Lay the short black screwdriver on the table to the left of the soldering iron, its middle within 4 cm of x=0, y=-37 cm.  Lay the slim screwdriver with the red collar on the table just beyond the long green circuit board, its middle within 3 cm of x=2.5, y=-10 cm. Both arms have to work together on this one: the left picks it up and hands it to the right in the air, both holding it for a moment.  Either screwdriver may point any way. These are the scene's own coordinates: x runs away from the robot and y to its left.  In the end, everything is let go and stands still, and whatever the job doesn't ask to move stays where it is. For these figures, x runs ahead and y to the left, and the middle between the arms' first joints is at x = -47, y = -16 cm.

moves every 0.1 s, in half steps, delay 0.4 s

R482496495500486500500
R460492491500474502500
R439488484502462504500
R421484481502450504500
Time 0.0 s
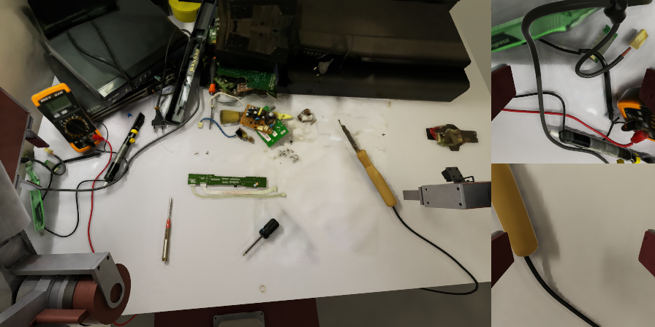C569 R620641287495597524600502510085e643626217 L409638295501600499490501600085e439610239

R413486478502444504500
R409486478502442504500
R411486478502442502500e492492534
R407486478502440504500e489490539
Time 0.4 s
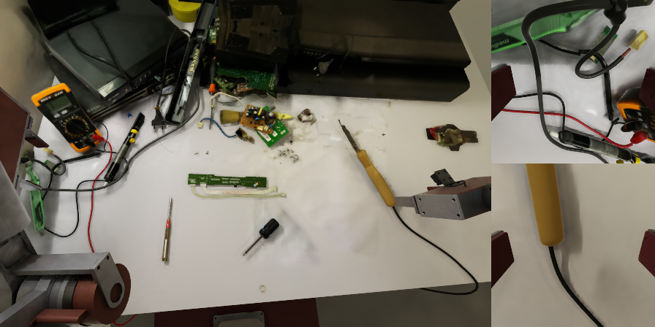C569 R609639284488597522593504538085e643626219 L409638295501600499490501600085e439610239

R411488478502440504500
R409490476502440504500
R407490476502440504500
R407490478502440504500
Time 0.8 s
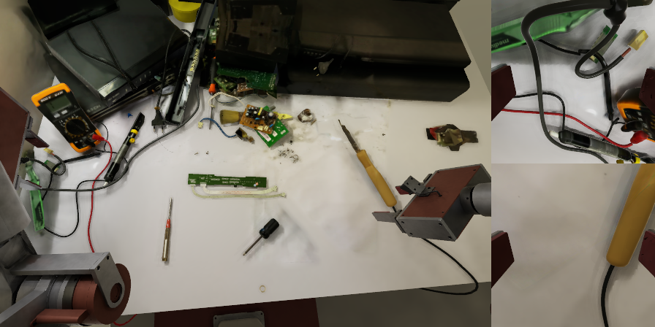C569 R591637279477596515567505574085e639625225 L409638295501600499490501600085e439610239

R407492478502440504500
R407492476502440504500
R409492476502440502500
R409492476502440502500
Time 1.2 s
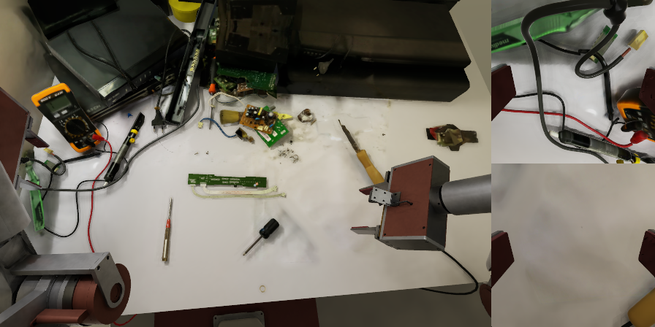C569 R572636274470595503526505596085e633623233 L409638295501600499490501600085e439610239

R407494476502440504500
R407496476502440504500
R415496478502446502500
R421496479502450502500
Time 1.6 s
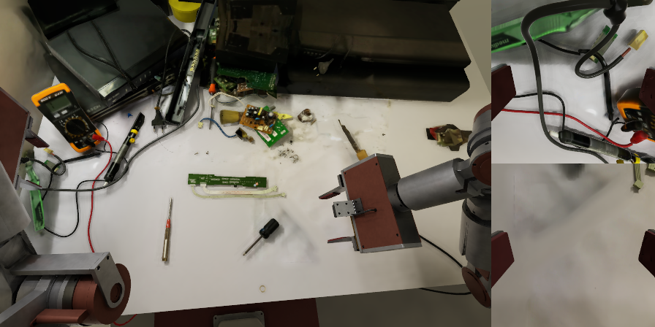C569 R555635270469595492486504599085e625620241 L409638295501600499490501600085e439610239

R441498482502460502500
R457498487502472502500
R476496494500486502500
R490496497
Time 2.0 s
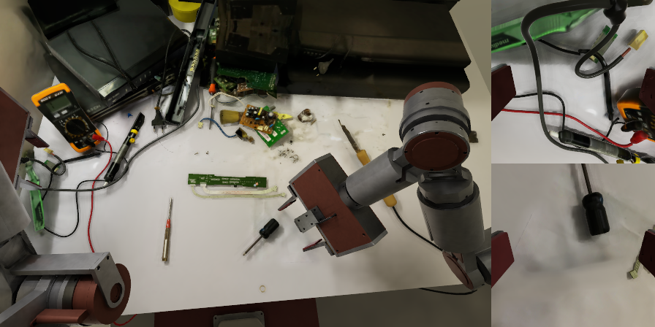C569 R535635265473594479442502582085e612614249 L409638295501600499490501600085e439610239

R496498498
hold
hold
hold
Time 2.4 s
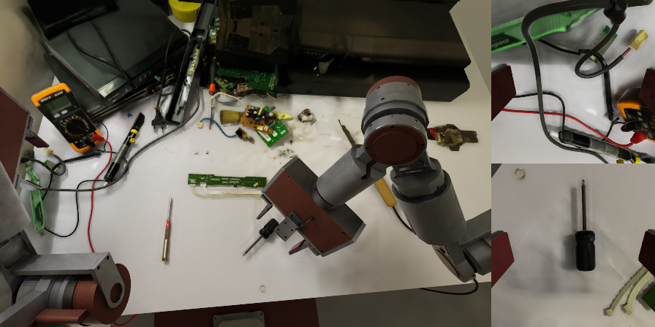C569 R530635263475594476432501574085e607612252 L409638295501600499490501600085e439610239

R500514506509500493486
R501530514515498485486
R501546518519496479472
R501558520522496477476
R501556512515496483483
R501550508511498491490
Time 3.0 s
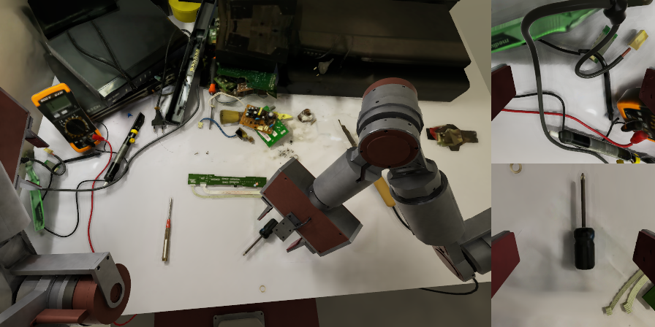C569 R530638264480596481432501573073e606611252 L409638295501600499490501600085e439610239

R500536504504500496500
R500526500
R500514500
hold
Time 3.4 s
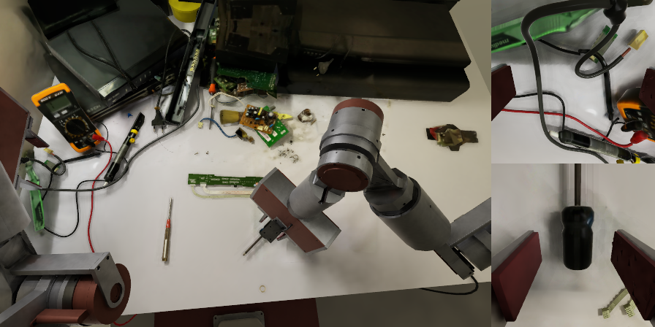C569 R530648268492599491430501572045e605611253 L409638295501600499490501600085e439610239

hold
hold
hold
R500502500
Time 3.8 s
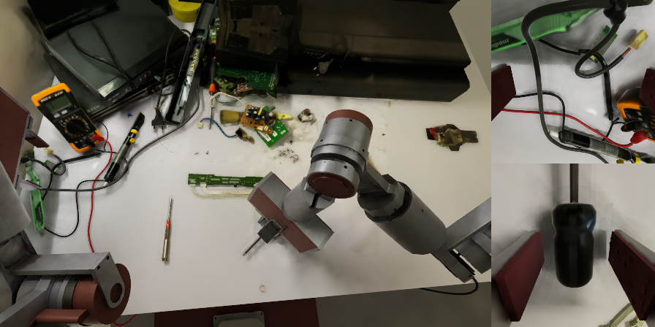C569 R530653268493599492430500572043e605612252 L409638295501600499490501600085e439610239

R500502500500500500460
R500502500500500500460
R500502500500500500477
R500500500500500500479
R500500500500500500480
R500500500500500500480
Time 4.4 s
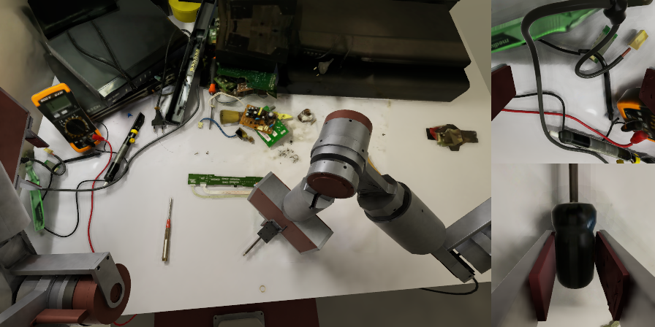C569 R530653268493599492430500572022e606612252 L409638295501600499490501600085e439610239

R500488500
R500476500
R504462502
R506452506
R509456511
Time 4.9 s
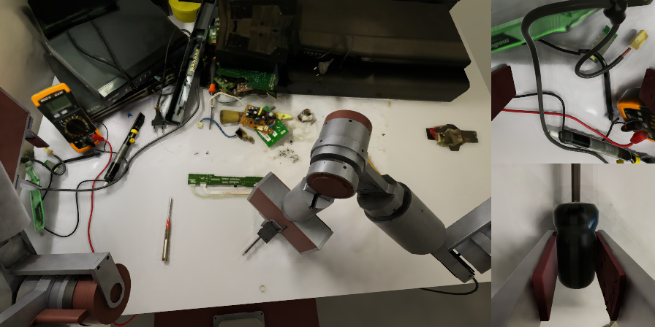C569 R530653268493599492430501571021e605612252 L409638295501600499490501600085e439610239

R513462513
R507480509
R502496502
hold
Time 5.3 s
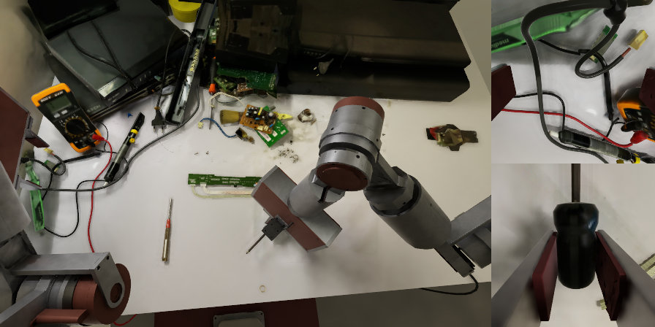C569 R531644269493599492430501571021e604609255 L409638295501600499490501600085e439610239

hold
R513492511500526500490
R530484524500552500490
R538486529500560500490
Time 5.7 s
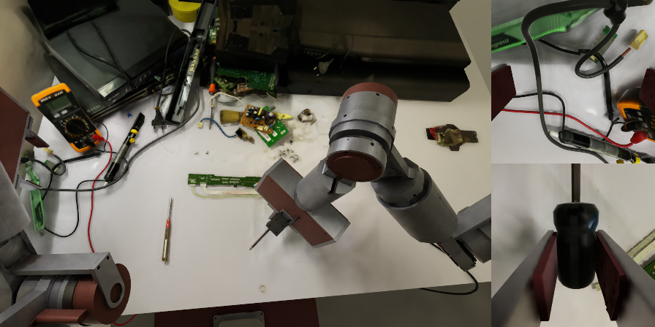C569 R532642270493599492430500571021e605608256 L409638295501600499490501600085e439610239

R540488529500562500490
R540488531500564500490
R540490531500564500490
R542492531500564500490
R542494531500564500490
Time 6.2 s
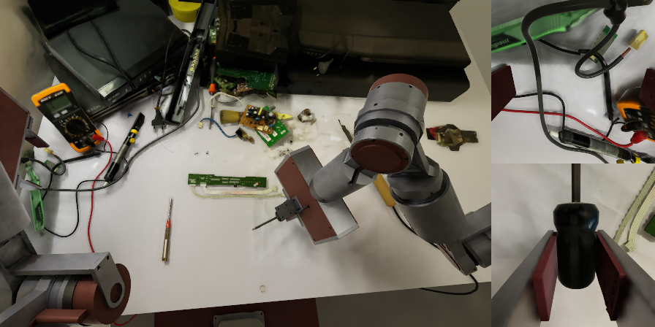C569 R538639275491599495461501592021e607610254 L409638295501600499490501600085e439610239

R542496531500562500490
R542498531500562500490
R542500531500564500490
R542502529500562500490
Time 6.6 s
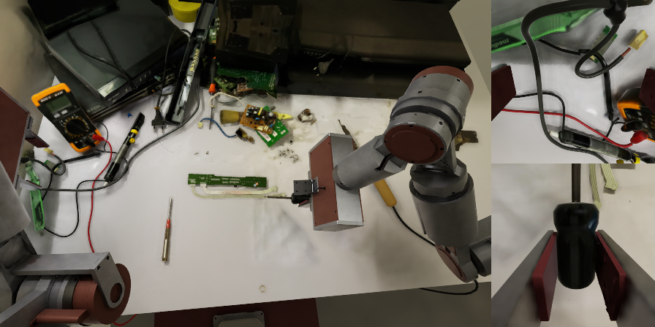C569 R547637282490599500509500600021e609612251 L409638295501600499490501600085e439610239

R540506529500562500490
R540508531500564500490
R540514529500564500490
R538520527500562500490
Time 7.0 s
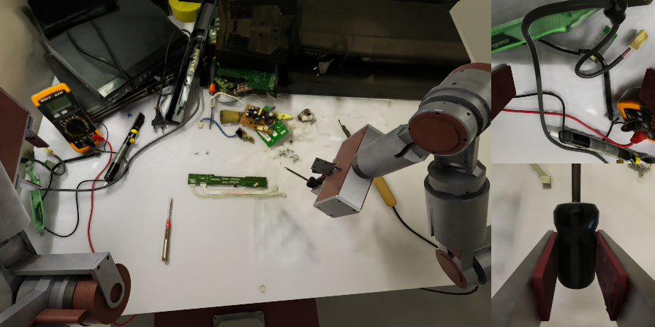C569 R556636289491599505554500584021e610615248 L409638295501600499490501600085e439610239

R532530524500562500490
R529536520500564500490
R521546513500536500490
R513554509500510500490
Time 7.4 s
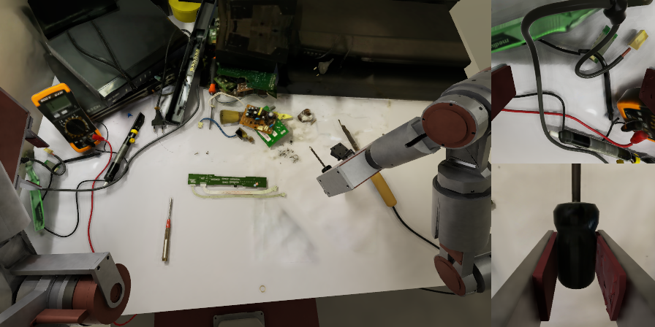C569 R566639296496599509590500543021e610617244 L409638295501600499490501600085e439610239

R508544505
R502532500
R500516500
hold
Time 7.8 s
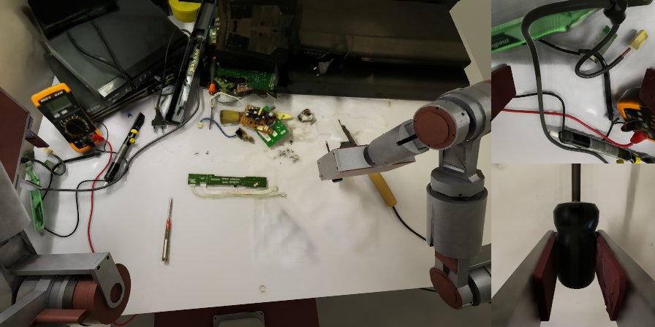C569 R570648299498599510599500516021e609620239 L409638295501600499490501600085e439610239

hold
hold
R500500500500500500521
R500500500500500500521
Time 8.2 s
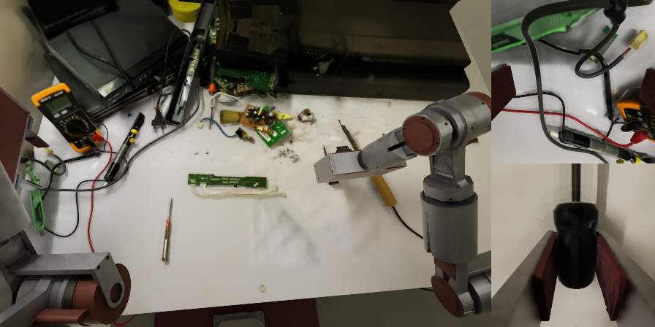C569 R570652299498599510599500515021e611621236 L409638295501600499490501600085e439610239

R500500500500500500513
hold
hold
hold
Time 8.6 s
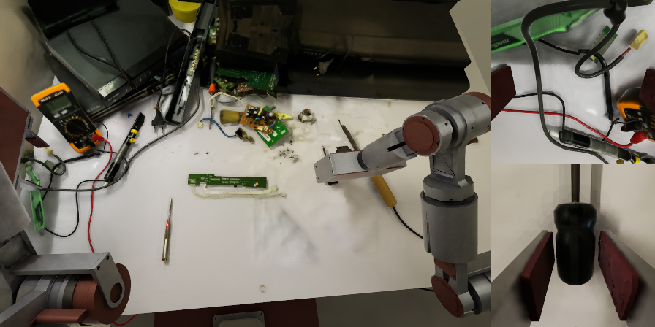C569 R570652299498599510599500515041e611621236 L409638295501600499490501600085e439610239

R500484500
R500468500
R496452500
R492438499
R490442501
R488452501
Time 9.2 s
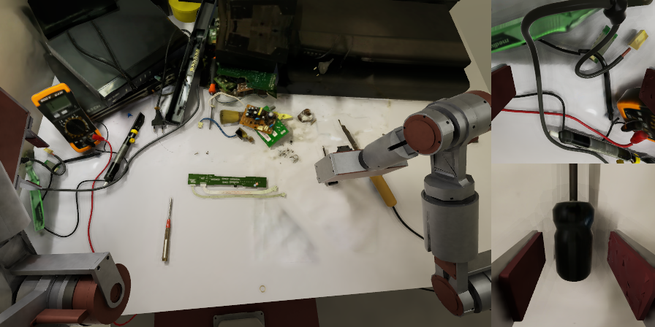C569 R571650299499600510599500515041e610620238 L409638295501600499490501600085e439610239

R492474499
R498492500
hold
hold
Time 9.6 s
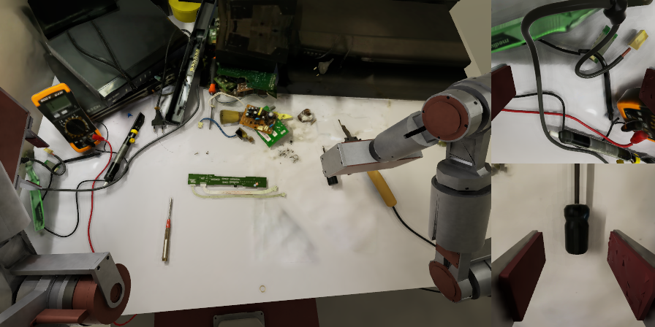C569 R569639299499600510599500516041e608617243 L409638295501600499490501600085e439610239

L504498502500504500500e498500500
L517492511504514500500e494502500
L537486522508530503500e492506497
L554482528510544503500e486508497
L574480527510556503500e484508497
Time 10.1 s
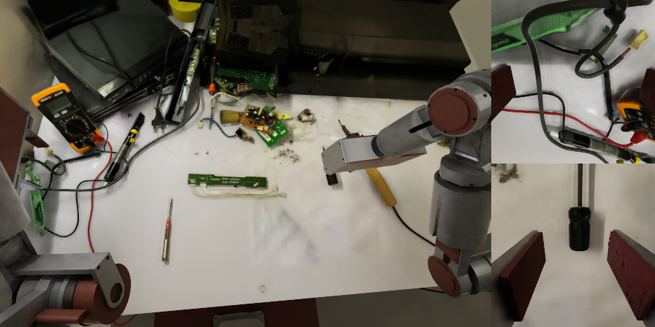C569 R569637299499599510599500516041e607616245 L409637295501600499491501600085e439610239

L593480518508566505500e482508497
L610486505506574504500e482510495
L619494486504580504500e482510493
L623502466500582504500e483512491
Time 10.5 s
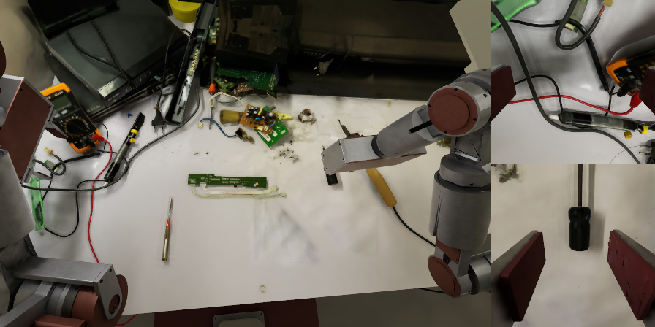C569 R569637299499599510599500516041e607616245 L421634301500600506522494597085e437612238

L622512446496582504500e485510491
L613518429494580504500e489512489
L598520420492574505500e491510489
L580522417492566505500e491510491
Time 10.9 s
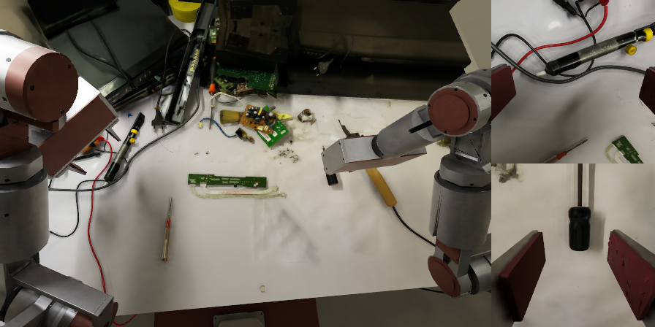C569 R569637299499599510599500516041e607616245 L446632299501600508573493568085e433614237

L559522424492556503500e493508489
L540518439492542501500e497506492
L522510463494522502500e498504496
L507502488498506500500e500500500
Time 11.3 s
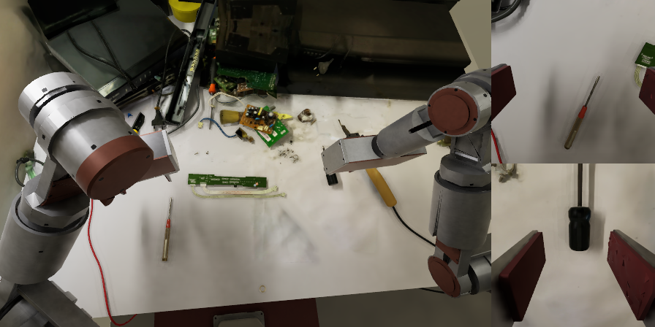C569 R569637299499599510599500516041e607616245 L467635283501600502598499520085e431616235

hold
hold
hold
hold
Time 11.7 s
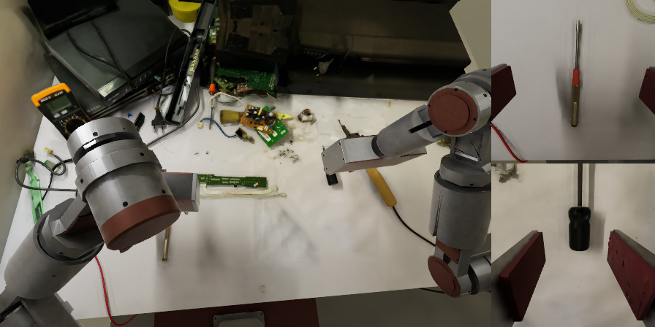C569 R569637299499599510599500516041e607616245 L473638274500600498600500500085e430617234

L501510490498502500485
L499518480494502502485
L498526472492502501472
L500532468490502499476e470506492
L500536468490502499469e464506494
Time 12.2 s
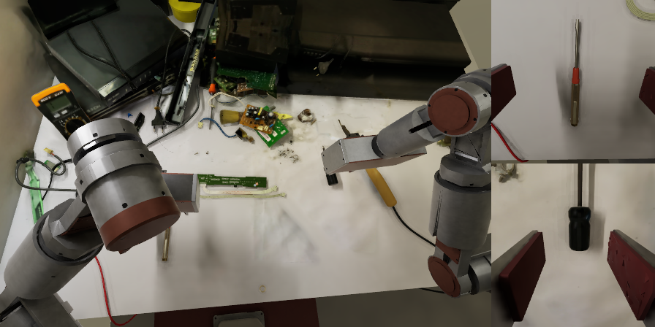C569 R569637299499599510599500516041e607616245 L473639273500600498600500500076e430617233

L498538472490502501476
L497536480492502501490
L499530486
L501524490
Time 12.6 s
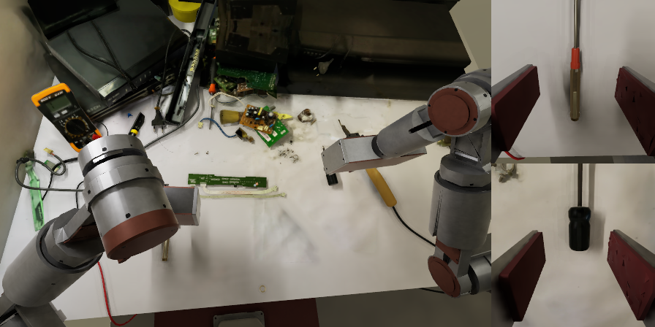C569 R569637299499599510599500516041e607616245 L473645267500600491600500498037e427619230

L500518496
L500510498e488500501
Le490498503
hold
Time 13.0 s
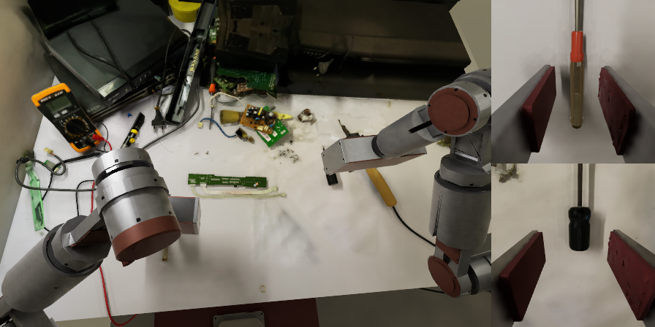C569 R569637299499599510599500516041e607616245 L473651264500599488600500497028e424621228

hold
hold
L500504500500500500494
L500510500500500500494
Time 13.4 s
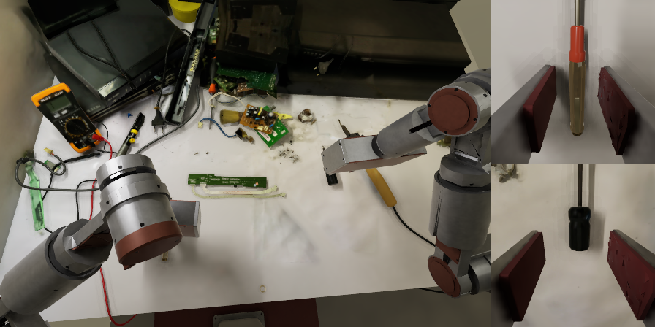C569 R569637299499599510599500516041e607616245 L473653263499599487600500497028e422621227

L498508498500500500476
L500502500500500500477
L500500500500500500491
L500500500500500500492
L500500500500500500492
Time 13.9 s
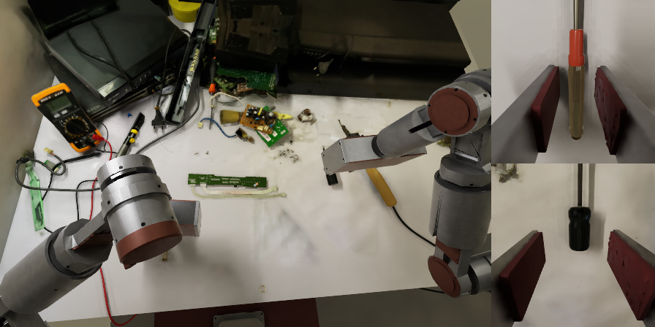C569 R569637299499599510599500516041e606616245 L473654263500599488600500497016e422621227

R488486499496514504500 L502484502
R478472499494530506500 L504468506
R464462502491542507500 L515452519500494500492
R454458503489550509500 L524442532500490500492
R446458502487552511500 L531446540500468498492
R444462504487552511500 L535454544500444498492e534472538
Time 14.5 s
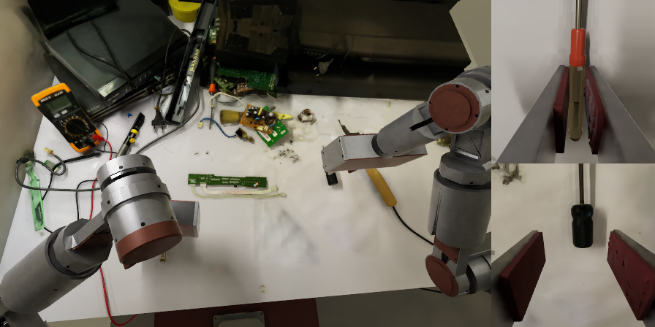C569 R567635299498600508600502508041e604615245 L473652263499599487600501497010e423620228

R439468506487552511500e449466513 L539464547498438498492e526470538
R437472508487552511500e457468511 L539470551498440498492
R437476508489552511500 L541474551500438498492
R435480508489554511500 L543478553500438500492e528472528
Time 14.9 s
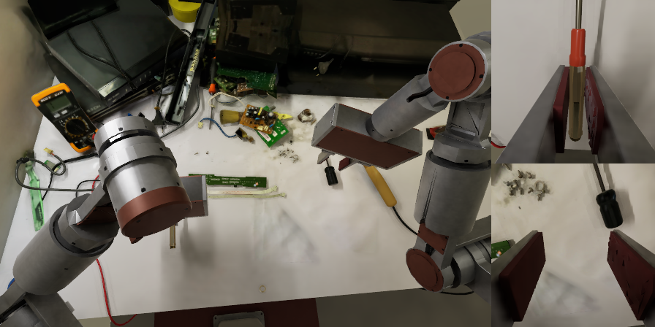C569 R556626300492600501593508464041e589608248 L480640271503599487597500522009e433615235

R433486508487552511500 L543482553500438498492e516470533
R433488508487552511500e472480500 L540482555500440498492
R435492506489552511500e482488499 L540486555498440500492
R435496508489550511500 L544488555500438498491e526472524
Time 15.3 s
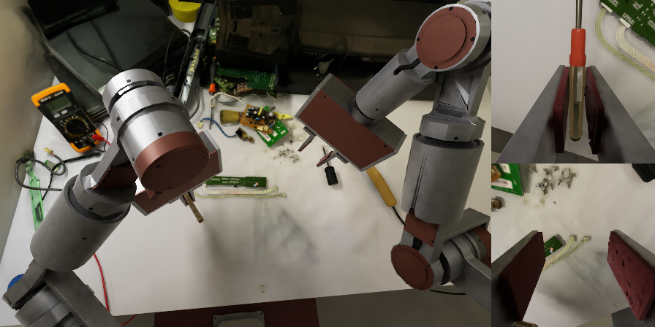C569 R543621301484599497569510429041e579602249 L488635282510599489576500565010e441610240

R434504504487550509500 L544490555500440498491e512472525
R434508502489550509500e493500491 L540492555500442500491
R448510501491540509500 L537494547500450498491
R464510500493530508500 L530496536500460498491e505480518
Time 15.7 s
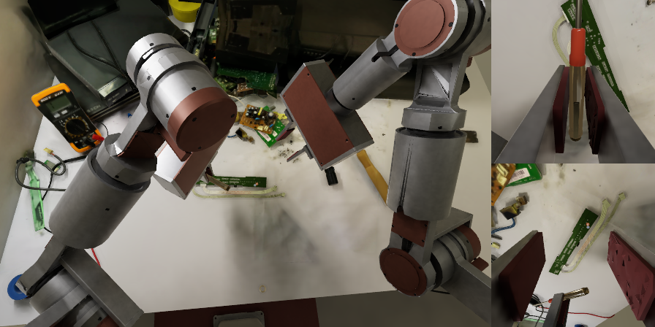C569 R531619303475597497539507408041e573598248 L495633292514599493543500590010e446605244

R482506499496516504500e506506500 L515498519500480500491e489486517
R496502500e508502507 L504498504
hold
hold
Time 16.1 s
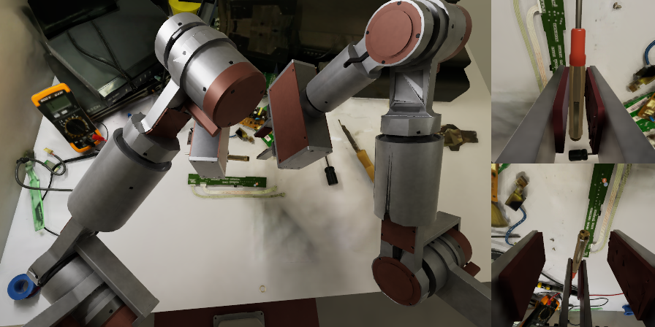C569 R519621304468595500502501400041e569598245 L505631303517599500500500600010e451600248

hold
R492514503500498498492
R484528507500498498492
R480536507500500500492
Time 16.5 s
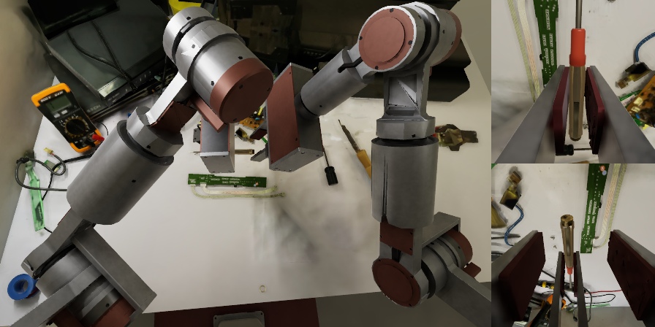C569 R518622303467594499501500400041e570598245 L505631304517599501498500600010e450599250

R482538507500500500494e529514512
R486530503500500500495e537514520
R498522506
R498512502500500500471
R500504500500500500472
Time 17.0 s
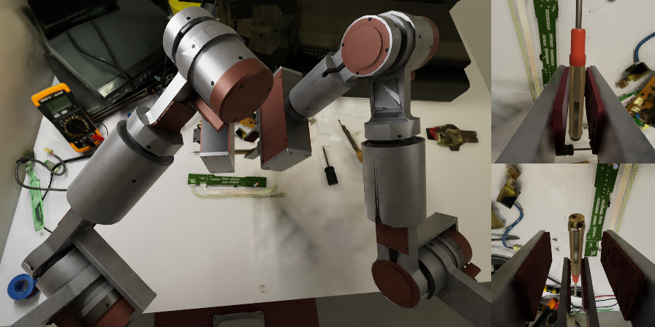C569 R514627305467595499502500400031e570599245 L505631304517599501498500600010e450599250

R500500500500500500490
R500500500500500500491
R500500500500500500491
hold
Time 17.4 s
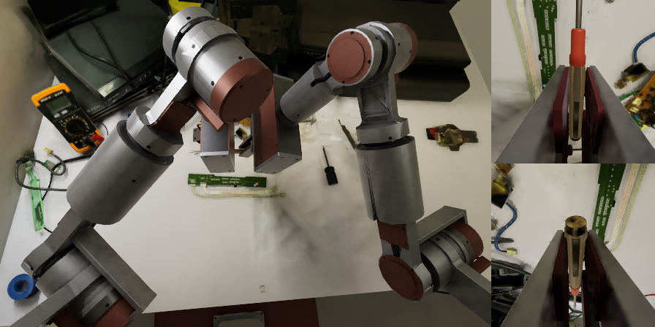C569 R513631305467595499502500400010e574601246 L505631305517599501498499600010e450599250

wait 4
L500500500500500500521
L498500500500500500521
L500500500500498500510
hold
hold
hold
L494486500
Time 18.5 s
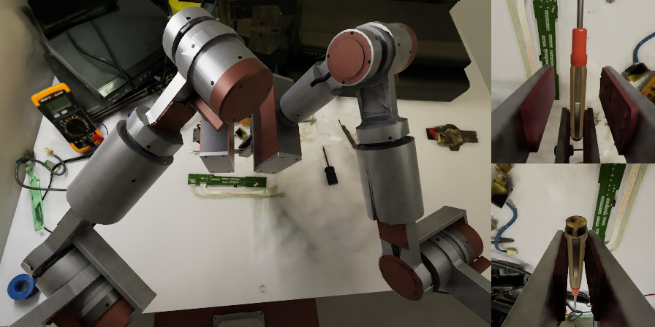C569 R513631305467594499502500400010e574601246 L505631304517599501498500600029e450599250

L490470499
R499510512500496500491 L478460497500500500523e466482526
R500520526500492502491e536496534 L468454494500500500523e452482531
R500536530500488504491e546500537 L454462493500500500528
R502550528502486504491 L455470491500500500521
R503558518500490502491 L460480491500500500518
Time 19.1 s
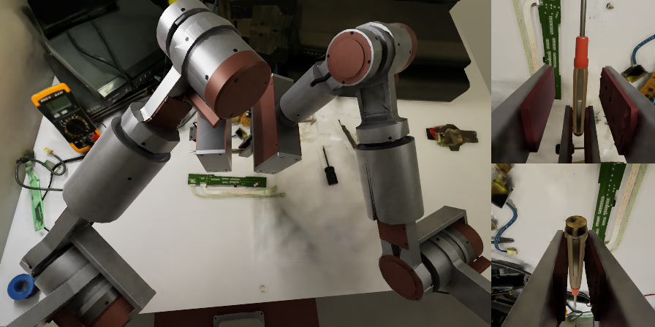C569 R513632306468595499503500400010e576601248 L503626303517599500498500600045e448598251

R501562510500494502491 L470486494500500500511e465498510
R500556504e524512502 L484494497e469494512
R502548500e524510504 L494498500
R502532502
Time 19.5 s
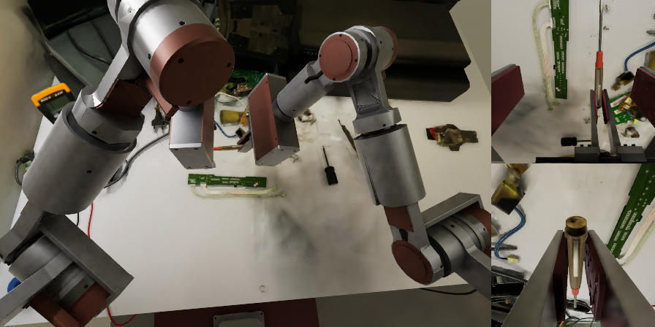C569 R513641312465594496512501401010e581601252 L494619302517599500498500600080e441596255

R500522500
R500510500
Le492496503
Le492496503
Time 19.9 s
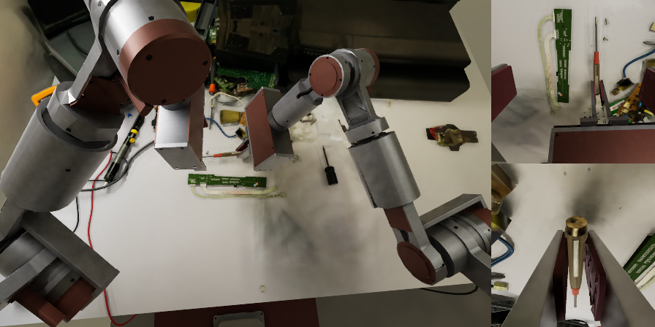C569 R513651312465593496513501401010e584603252 L491618301517599500498501600084e437596256

hold
hold
R500500500500500500514
R500500500500500500514
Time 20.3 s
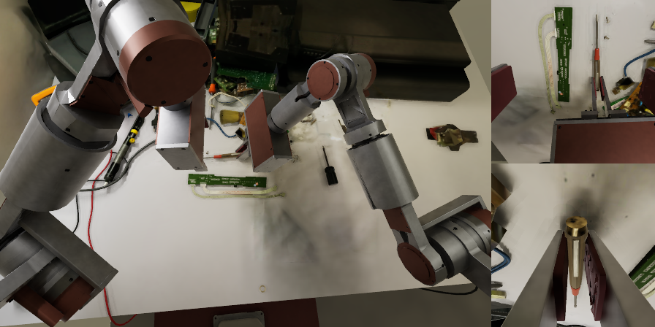C569 R513653312465593496513501401010e585604251 L492618301517599500498501600084e437595256

R500500500500500500507
hold
hold
hold
